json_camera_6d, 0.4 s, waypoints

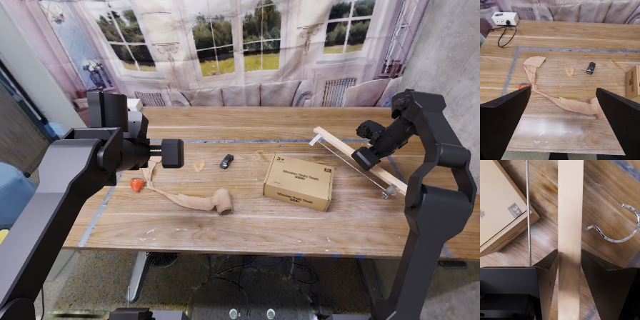R 401 4 729, -12 52 84, 83 -41 37, 24. L -213 -18 559, 2 -8 100, 100 0 -2, 86. Camera 653, -2 -69 -72
{"right": {"position": [0.401, 0.004, 0.729], "rotation": [-0.545, -0.744, 0.386, 0.830, -0.414, 0.373], "gripper": 0.024}, "left": {"position": [-0.213, -0.018, 0.559], "rotation": [0.001, -0.997, -0.077, 1.000, 0.003, -0.023], "gripper": 0.086}}

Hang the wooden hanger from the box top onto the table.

{"right": {"position": [0.472, 0.029, 0.777], "rotation": [-0.305, -0.831, 0.465, 0.950, -0.236, 0.203], "gripper": 0.000}, "left": {"position": [-0.213, -0.018, 0.559], "rotation": [0.001, -0.997, -0.077, 1.000, 0.003, -0.023], "gripper": 0.086}}
